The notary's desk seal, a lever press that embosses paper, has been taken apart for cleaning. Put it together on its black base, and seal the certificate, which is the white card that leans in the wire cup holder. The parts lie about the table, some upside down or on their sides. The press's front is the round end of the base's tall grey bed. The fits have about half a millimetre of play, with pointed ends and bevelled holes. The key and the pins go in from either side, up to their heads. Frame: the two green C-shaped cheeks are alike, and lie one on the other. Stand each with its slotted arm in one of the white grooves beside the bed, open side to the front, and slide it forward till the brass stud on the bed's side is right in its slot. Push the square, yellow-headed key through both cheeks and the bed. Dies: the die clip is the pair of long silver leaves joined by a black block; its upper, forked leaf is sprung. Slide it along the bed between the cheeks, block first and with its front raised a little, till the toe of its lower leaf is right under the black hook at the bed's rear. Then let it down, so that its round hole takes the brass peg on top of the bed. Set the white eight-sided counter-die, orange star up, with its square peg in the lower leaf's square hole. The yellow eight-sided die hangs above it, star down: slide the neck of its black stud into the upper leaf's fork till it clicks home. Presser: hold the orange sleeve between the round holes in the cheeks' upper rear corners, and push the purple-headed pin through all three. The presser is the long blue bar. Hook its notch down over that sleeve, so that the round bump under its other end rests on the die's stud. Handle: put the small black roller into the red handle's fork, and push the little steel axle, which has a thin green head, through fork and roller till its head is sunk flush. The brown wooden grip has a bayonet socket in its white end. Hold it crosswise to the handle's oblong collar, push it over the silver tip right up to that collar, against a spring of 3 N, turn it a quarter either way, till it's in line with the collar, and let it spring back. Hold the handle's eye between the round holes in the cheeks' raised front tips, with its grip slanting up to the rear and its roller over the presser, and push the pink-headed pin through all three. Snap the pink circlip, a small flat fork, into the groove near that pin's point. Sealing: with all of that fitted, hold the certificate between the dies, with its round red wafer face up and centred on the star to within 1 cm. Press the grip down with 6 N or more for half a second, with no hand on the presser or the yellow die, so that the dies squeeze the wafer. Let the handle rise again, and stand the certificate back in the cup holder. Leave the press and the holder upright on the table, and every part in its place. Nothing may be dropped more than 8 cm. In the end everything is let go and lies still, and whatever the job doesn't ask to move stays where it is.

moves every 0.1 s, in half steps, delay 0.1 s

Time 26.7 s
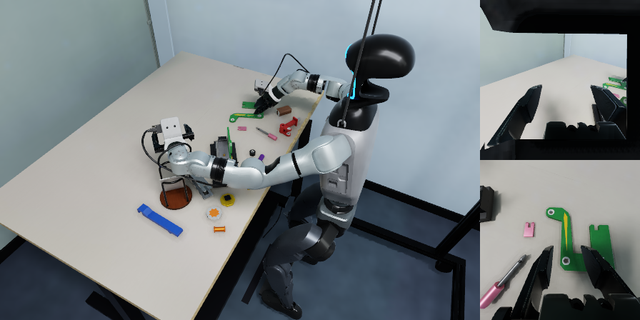C546 R517701511428569505509502600043e585661488 L448663437465514593594499535082e508656385

R485526504
R487520505
R488518501
R489518499
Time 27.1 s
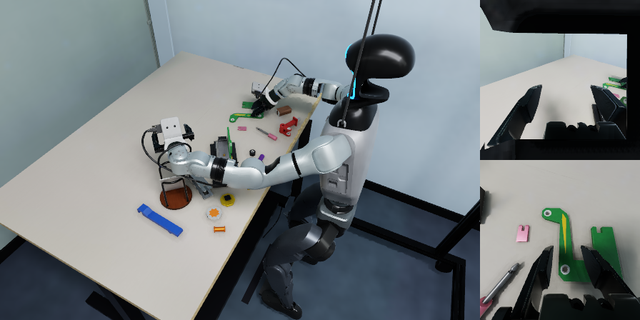C546 R514705512427568506511502599043e581663486 L448663437465514593594499535082e508656385

R494516499
R492514498
R490514498
R491514496
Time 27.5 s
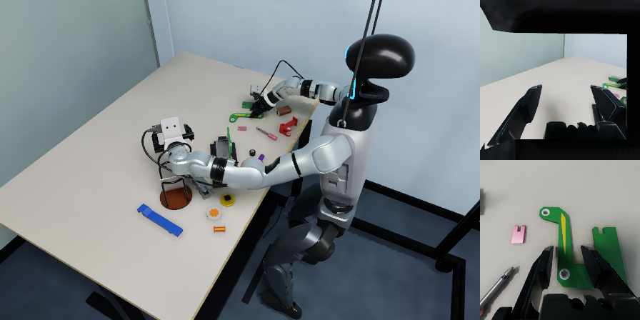C546 R513707513427568507511502599043e579663486 L448663437465514593594499535082e508656385

R495510496
R497506496
R495504496500498500460
R496504494500498500460
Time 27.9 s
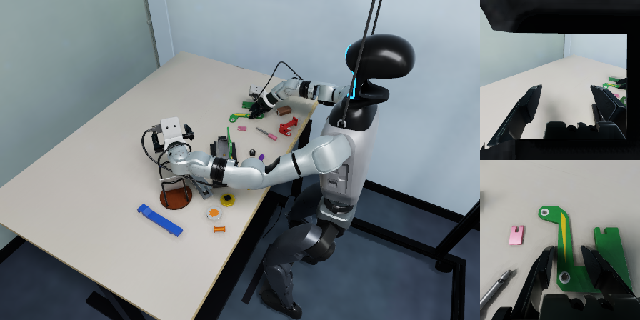C546 R512708513427568507511502599036e578664485 L448663437465514593594499535082e508656385

R496502494500498500471
R498502495501498498479
R500502496501498498479
R501502498501498498479
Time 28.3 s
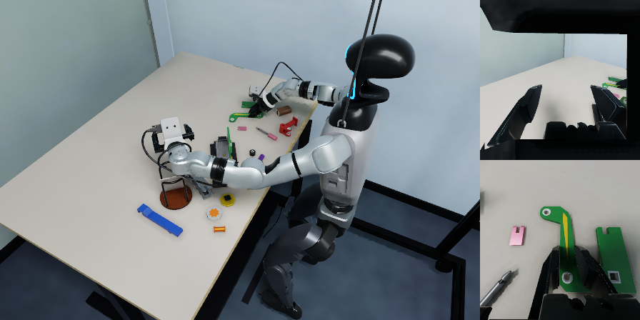C546 R512708512427568506510502599023e578664485 L448663437465514593594499535082e508656385

hold
hold
hold
hold
R502492501 L529496499499508511460
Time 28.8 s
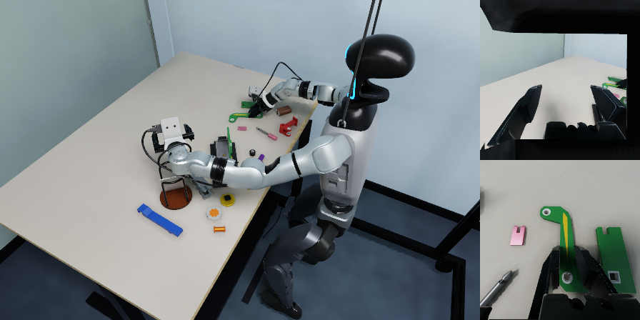C546 R512708512427569506509501600023e578664485 L448663437465514593594499535082e508656385

R500480500 L561490498497516521460
R500480500 L557480501499516520460
R502468496498498504490 L561468507501518525472
R502454490495498506490 L567474503501520527484
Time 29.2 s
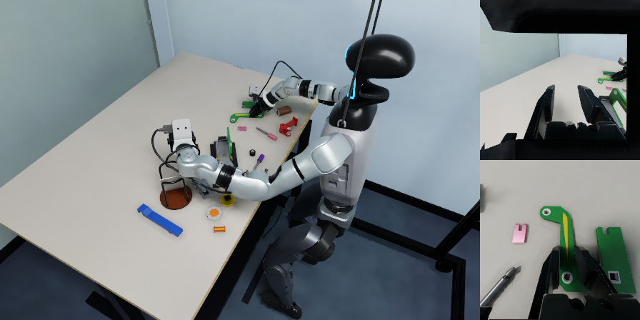C546 R513707511429570505509501600023e578663486 L456663436471513595596508528033e512663380

R502456492495498506490 L559484502500516524494
R510458469487490505490 L556482504500518524500
R521454450480484504490 L556486507501518527500
R524452449480484506490 L553492505500518524500
